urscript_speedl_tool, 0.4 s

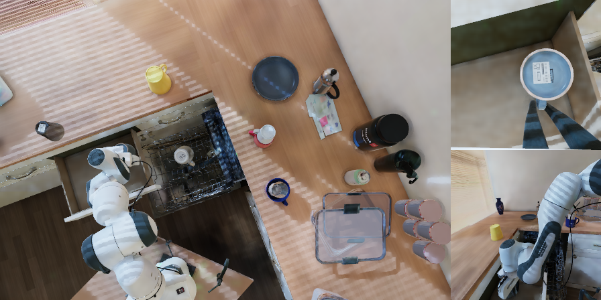R -510 1491 122, 0 100 -1, 100 0 10, 14. Camera 1333, 0 99 13, 100 0 0

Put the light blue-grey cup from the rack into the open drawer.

speedl(in_tool([0.002, -0.001, 0.009, 0.01, 0.00, -0.01]), a=5)
rq_move(158)
